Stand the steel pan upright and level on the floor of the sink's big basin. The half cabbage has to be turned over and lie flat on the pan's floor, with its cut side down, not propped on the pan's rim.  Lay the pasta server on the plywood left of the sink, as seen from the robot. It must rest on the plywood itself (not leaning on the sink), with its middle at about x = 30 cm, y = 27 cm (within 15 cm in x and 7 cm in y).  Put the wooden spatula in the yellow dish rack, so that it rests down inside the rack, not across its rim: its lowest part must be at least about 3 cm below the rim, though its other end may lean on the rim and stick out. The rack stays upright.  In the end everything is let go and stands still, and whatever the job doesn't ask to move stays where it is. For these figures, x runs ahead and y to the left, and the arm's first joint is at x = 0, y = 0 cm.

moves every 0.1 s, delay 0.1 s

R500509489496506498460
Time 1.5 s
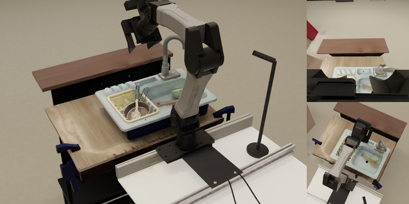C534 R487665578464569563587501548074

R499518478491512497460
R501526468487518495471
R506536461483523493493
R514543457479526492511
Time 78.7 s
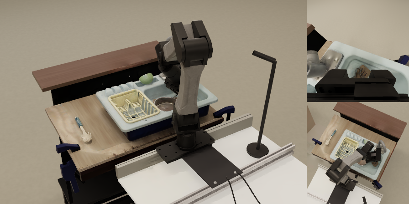C534 R528715578542574552577501436017

R500500499500500500484
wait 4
R505499493499506500490
R509498486498511500490
R513496481498517500490
R517495477499521500490
R520493476499523499490
R521492476500524498490
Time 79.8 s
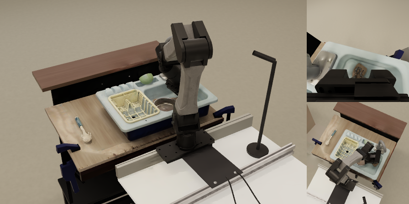C534 R530715574547576546569501427017

R521492478501524498490
R520491481501523498490
R517491486501518498490
R515491488501516498490
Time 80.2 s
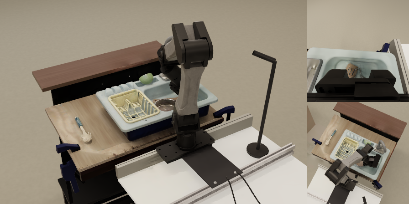C534 R534715569554576536553502415017

R514491490501514498490
R513491491501513498490
R513493492500512497490
R513494492500511497490
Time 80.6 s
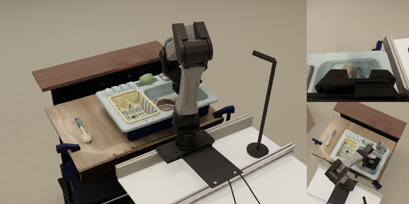C534 R536716566557576530543503410017

R512495493499509497490
R511496494498507497490
R510496495498505496490
R509495496498504496490
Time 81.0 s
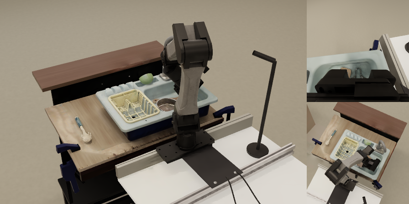C534 R538716565559576527538504408017

R508495496498503496490
R508495497498503496490
R508495497498503496490
R507495498498503497490
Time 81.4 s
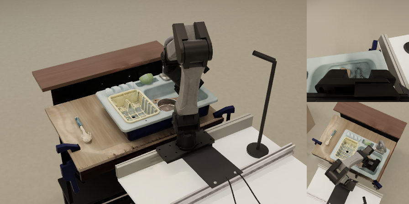C534 R538716564560576526537503407017

R504496501
R501496504
R499496505
R499497505
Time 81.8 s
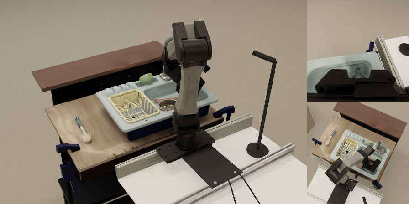C534 R540715563562575522535499406017

R499499504
R499499502
R499499502
R499500502
R499500502
R499500502
R499500502
R499500502
R499500502
R499500502
R499500502
R499499502501499500515
R499499502501499500515
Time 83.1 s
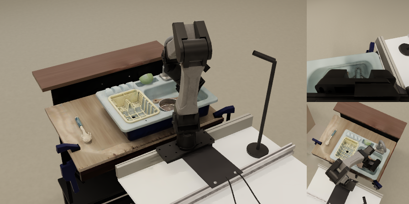C534 R540715564562575523535500406017

R502488504502495499515
R504478506502491498500
R502468503502484498500
R498464500500479498500
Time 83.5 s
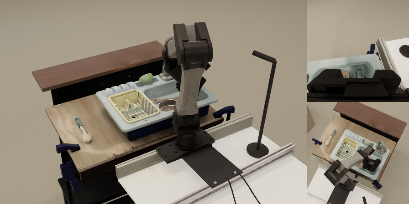C534 R541711565562574527538502408030

R495470496497474499500
R493479494493471500500
R493487491490469500500
R492490492490468500500
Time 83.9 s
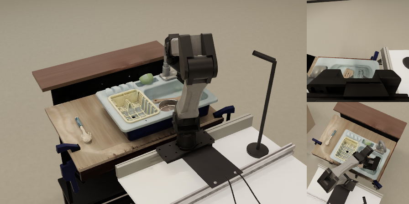C534 R540701566555572542557505418030

R491491493491467500500
R491491495492466501500
R491492496492465501500
R490492497493465500500
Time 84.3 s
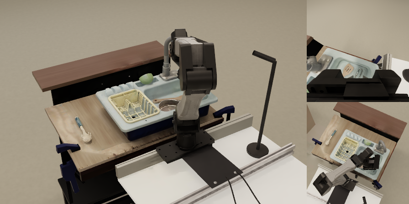C534 R540697564542575551576501435030

R488490498494464500500
R488489498495464500500
R489489495495464500500
R489492492495464500500
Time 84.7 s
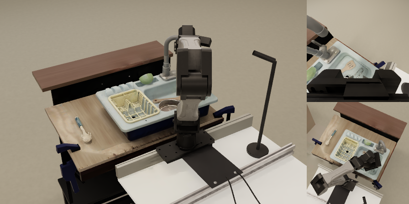C534 R538694564526577558592499460030

R488494488494464500500
R487496485492464501500
R486498483492464501500
R486499481492464501500
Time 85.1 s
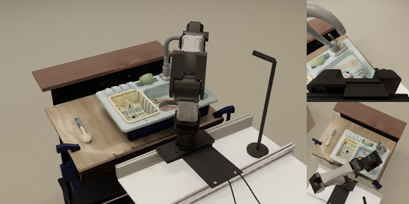C534 R538690564510578562599498487030

R485501479492464501500
R485501478491464501500
R485501478492464502500
R485502478491464502500
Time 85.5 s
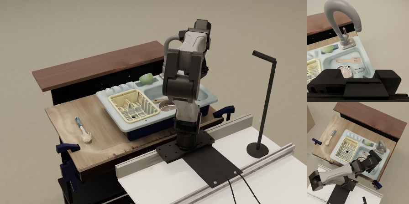C534 R537688561493580560599497516030

R485504476491464502500
R484504475491464502500
R484504475492464503500
R485504475492465503500
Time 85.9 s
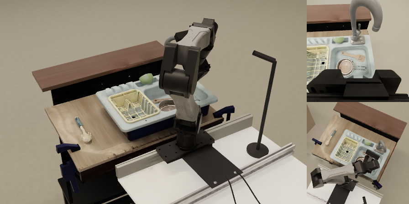C534 R536687558477583552589497545030

R485504477492465503500
R485504478493466503500
R486504481493466503500
R487504483494466503500
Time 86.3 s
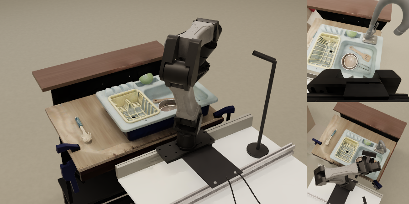C534 R534688554464585538572499570030

R487504487495467503500
R488505490496467503500
R488507497497467504500
R487509503498467505500
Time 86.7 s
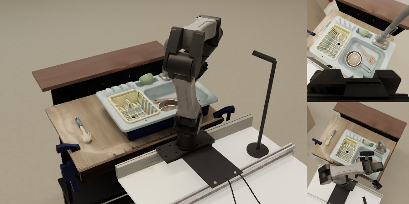C534 R534689553455586524549501587030

R487513514499467506500
R486516523501468507500
R488512519501476506500
R489513523502479507500
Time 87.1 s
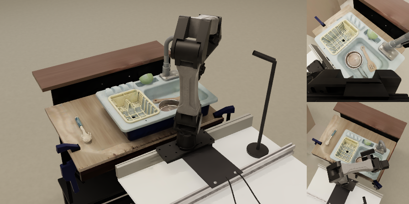C534 R533694559447585508522504597030

R490514528504481507500
R490517535504481508500
R489515528503484507500
R489514526504486507500
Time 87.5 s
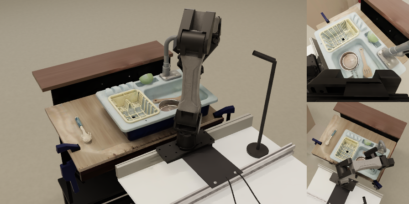C534 R532698567442582500506504600030

R489512522504488506500
R489512520503489506500
R489512517502490505500
R490509513502492505500
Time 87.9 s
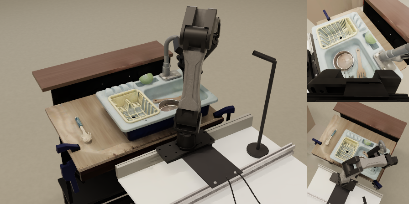C534 R531702574440580496496502600030

R489509508502494504500
R489509504501496503500
R488510502501497503500
R487513500500497503500
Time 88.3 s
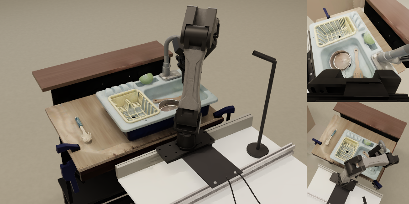C534 R530704577439579496492499600030

R487515497498498503500
R486516494497498503500
R487514493496499504500
R489511493496499504500
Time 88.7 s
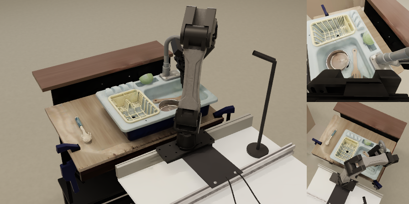C534 R529705578439579497491496600030

R490510492496499504500
R490510491495499503500
R491510491495499503500
R492508492496499503500
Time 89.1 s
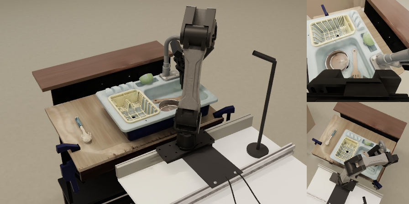C534 R528706578439579496490497599030

R495505495497500502500
R497501498
hold
hold
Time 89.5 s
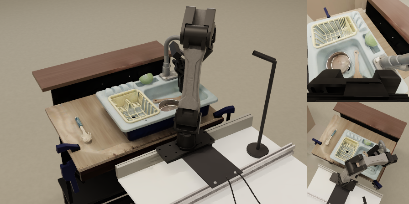C534 R527708577437577494490500599030

hold
hold
hold
R496509501500501500515
R493516502501501499515
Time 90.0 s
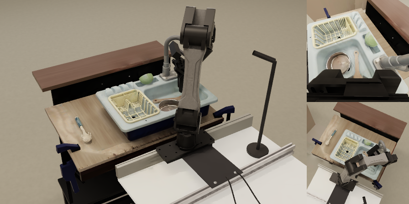C534 R526708576437577494490500600034

R490520502501501499508
R494514504
R496511506
R497509505
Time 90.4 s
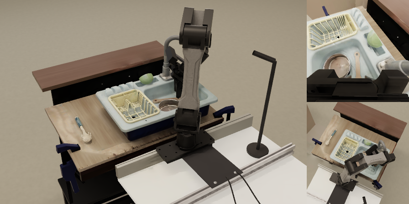C534 R523713576437578493490501600045

R495510502501500500500
R494509501
R495508502
R496507501
